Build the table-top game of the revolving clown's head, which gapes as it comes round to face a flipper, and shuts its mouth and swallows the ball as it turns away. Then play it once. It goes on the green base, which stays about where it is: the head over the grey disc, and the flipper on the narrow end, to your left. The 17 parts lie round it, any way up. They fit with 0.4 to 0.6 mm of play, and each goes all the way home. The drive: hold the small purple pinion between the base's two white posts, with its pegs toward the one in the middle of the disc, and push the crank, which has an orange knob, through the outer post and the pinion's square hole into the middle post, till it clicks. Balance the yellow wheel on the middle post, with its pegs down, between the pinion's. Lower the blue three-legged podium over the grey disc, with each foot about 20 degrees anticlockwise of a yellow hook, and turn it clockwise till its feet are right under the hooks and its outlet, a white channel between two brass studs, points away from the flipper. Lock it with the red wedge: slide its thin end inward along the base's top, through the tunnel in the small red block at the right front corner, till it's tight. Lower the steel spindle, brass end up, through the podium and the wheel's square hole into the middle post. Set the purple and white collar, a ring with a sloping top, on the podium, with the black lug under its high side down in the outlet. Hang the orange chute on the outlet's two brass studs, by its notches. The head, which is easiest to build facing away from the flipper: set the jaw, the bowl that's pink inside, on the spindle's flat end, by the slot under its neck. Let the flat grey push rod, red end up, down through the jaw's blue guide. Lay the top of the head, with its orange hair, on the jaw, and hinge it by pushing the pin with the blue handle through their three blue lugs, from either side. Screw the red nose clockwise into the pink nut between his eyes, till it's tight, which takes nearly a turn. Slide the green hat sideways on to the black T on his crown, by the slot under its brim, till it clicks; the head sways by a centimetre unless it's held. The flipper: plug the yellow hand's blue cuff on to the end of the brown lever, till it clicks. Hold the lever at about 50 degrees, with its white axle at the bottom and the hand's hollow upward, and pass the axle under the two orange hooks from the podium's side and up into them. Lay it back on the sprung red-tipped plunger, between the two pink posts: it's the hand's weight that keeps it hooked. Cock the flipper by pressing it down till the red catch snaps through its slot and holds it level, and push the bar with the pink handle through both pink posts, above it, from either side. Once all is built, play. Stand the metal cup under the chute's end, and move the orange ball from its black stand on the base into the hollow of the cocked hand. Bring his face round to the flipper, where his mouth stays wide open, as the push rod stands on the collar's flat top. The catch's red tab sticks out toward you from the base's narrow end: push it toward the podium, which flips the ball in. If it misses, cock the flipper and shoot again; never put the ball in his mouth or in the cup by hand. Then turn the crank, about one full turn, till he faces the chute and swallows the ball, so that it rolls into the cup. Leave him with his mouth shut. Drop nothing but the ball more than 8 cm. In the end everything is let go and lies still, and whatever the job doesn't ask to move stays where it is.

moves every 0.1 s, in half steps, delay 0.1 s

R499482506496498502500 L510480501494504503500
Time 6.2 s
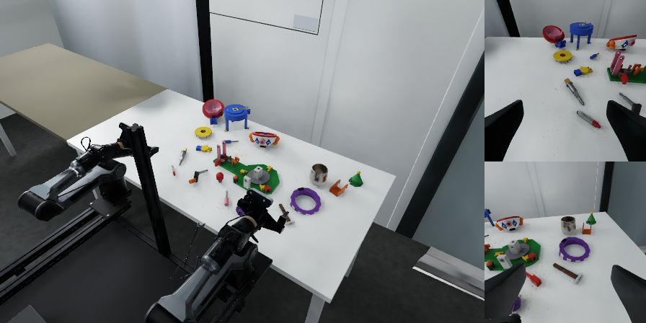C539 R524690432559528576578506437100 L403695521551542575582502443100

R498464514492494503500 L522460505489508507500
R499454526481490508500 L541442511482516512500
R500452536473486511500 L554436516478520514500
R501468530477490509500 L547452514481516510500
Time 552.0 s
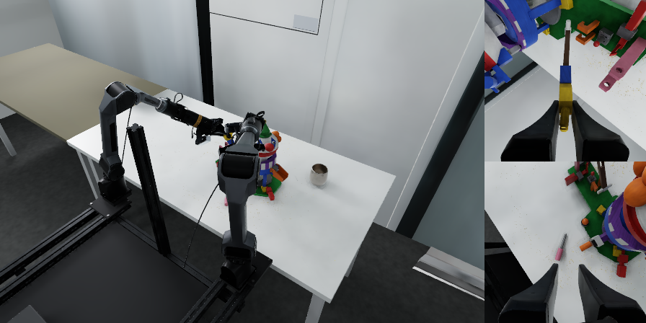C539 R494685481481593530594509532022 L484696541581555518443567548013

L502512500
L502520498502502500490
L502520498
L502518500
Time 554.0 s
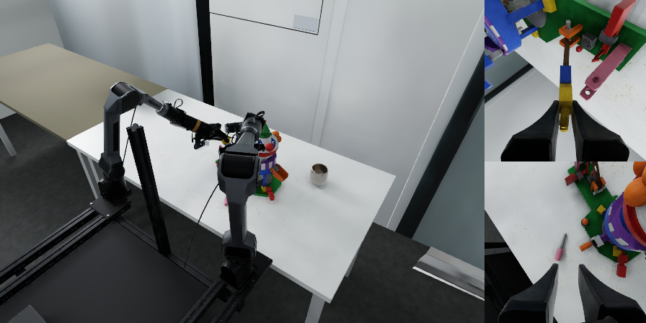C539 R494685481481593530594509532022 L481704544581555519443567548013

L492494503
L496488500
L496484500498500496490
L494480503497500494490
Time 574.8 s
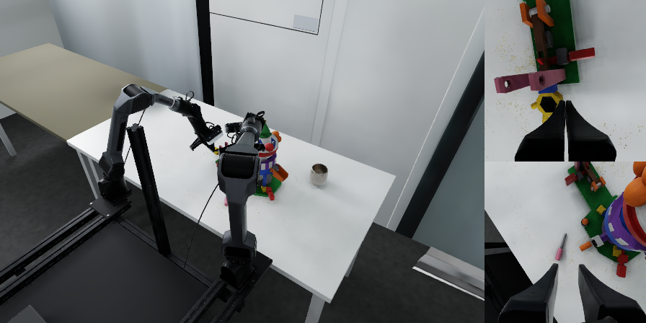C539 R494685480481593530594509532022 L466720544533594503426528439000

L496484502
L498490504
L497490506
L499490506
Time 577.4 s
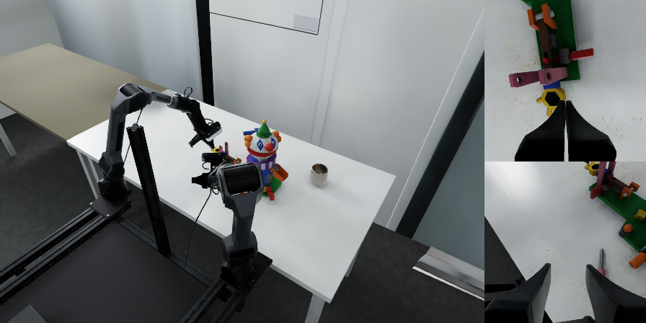C539 R472707473482575564598509517039 L466718544533594505426529439000

R555554464499524478500
R554548470499520478500
R549542476498516480500
R541540479498512482500
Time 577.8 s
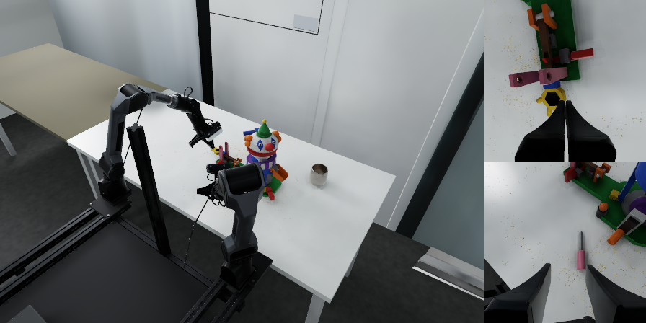C539 R480714468498576565600499504039 L466718544533594505426529439000

R528532483498508486500
R517528492499504490500
R512528497499502494500
R508528501
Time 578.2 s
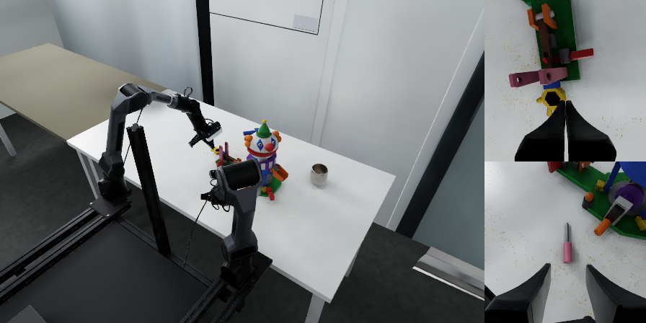C539 R484718467504576565600494500039 L466718544533594505426529439000

R506526501
R508520499
R506520501
R502520500
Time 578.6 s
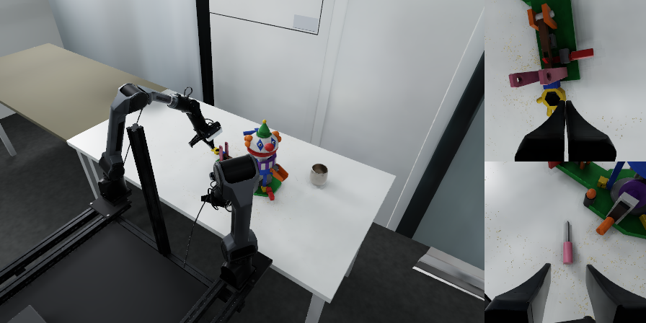C539 R484720468504576565600494501039 L466718544533594505426529439000

R500522502498498500500
R500516500
R502510500
R504508498
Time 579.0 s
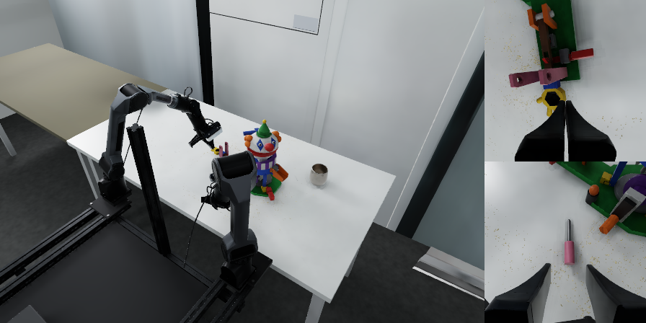C539 R483722468503576564600495502039 L466718544533594505426529439000

R504508496
R504506496
R504506496
R504506496
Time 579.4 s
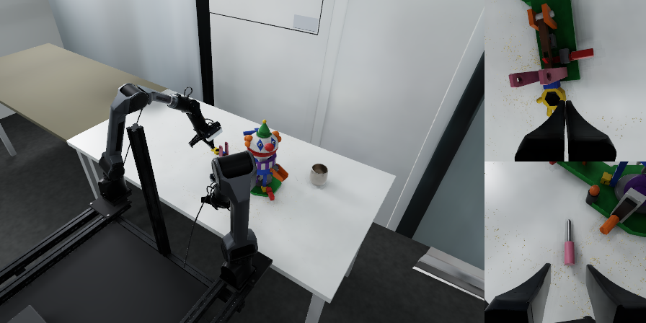C539 R483722469503576565600495502039 L466718544533594505426529439000

R502504496
R502502498
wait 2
R501512506
R500522514498498502500
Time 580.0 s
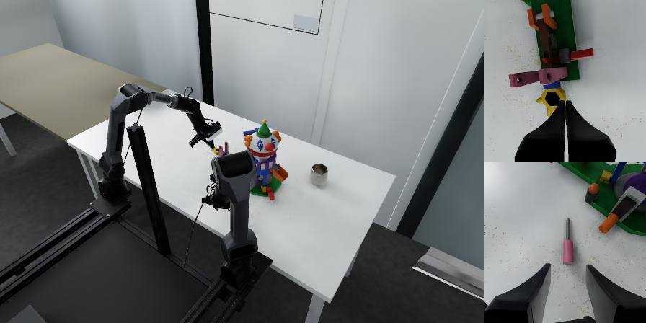C539 R484724468504577564600494502039 L466718544533594505426529439000

R499526522
R497522526498496504500
R495516530
R495512526
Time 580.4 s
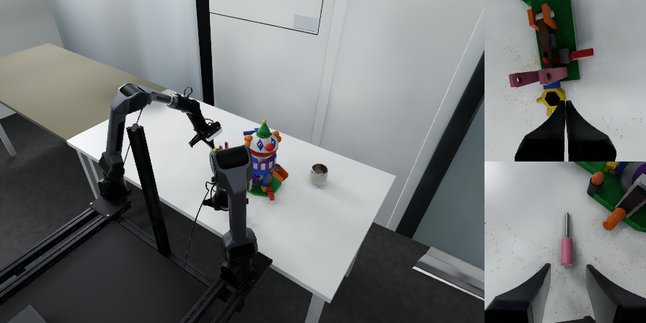C539 R484729470502579561600494504039 L466718544533594505426529439000

R495508522
R496506520
R497506522
R497506522
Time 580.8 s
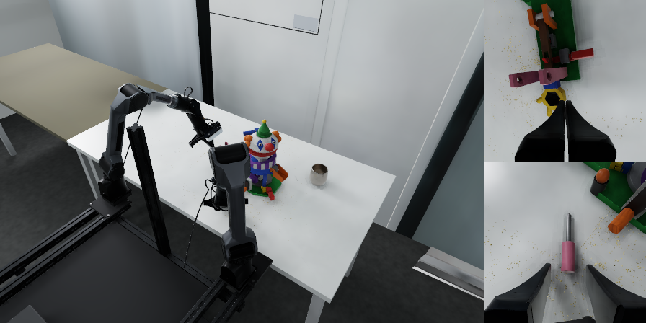C539 R484731472502579561600494504039 L466718544533594505426529439000

R497506522
R496502518504500500467
R496498514504500500467
R497494512504500500482
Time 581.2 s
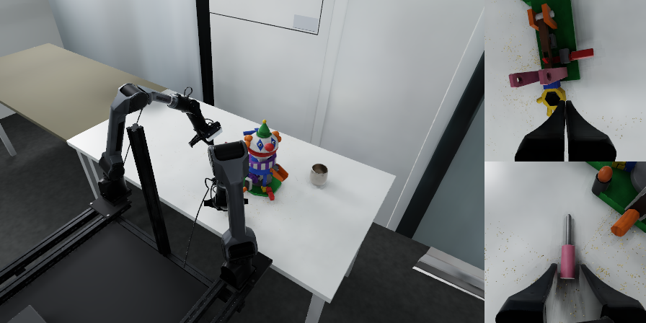C539 R484733474502579562600494504016 L466718544533594505426529439000

R497494510502500502492
R497494510502500502492
R497494510502500502492
R497496506
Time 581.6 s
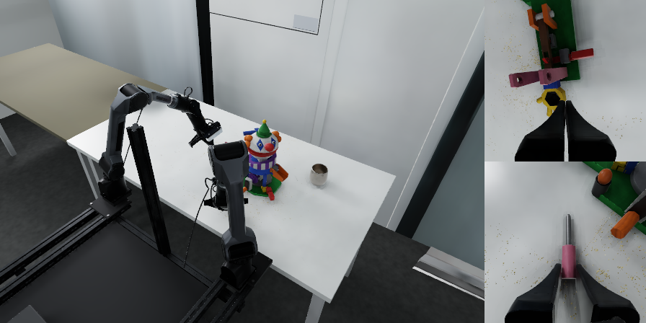C539 R484733475502578562600495504015 L466718544533594505426529439000

hold
hold
hold
hold
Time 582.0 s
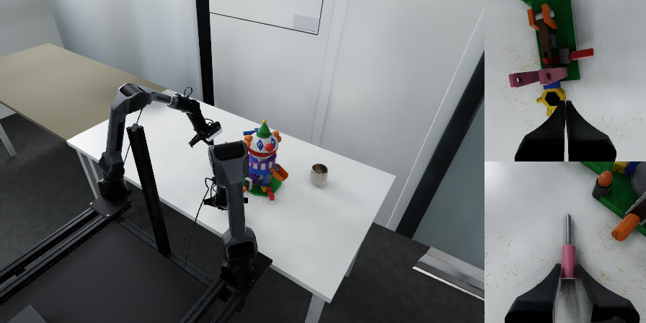C539 R484733475501578562600495504015 L466718544533594505426529439000

hold
R504480504502502498490 L494474499498500498500
R509462507503504494490 L488450499498498498500
R499440528506512503490 L476432501493486491500
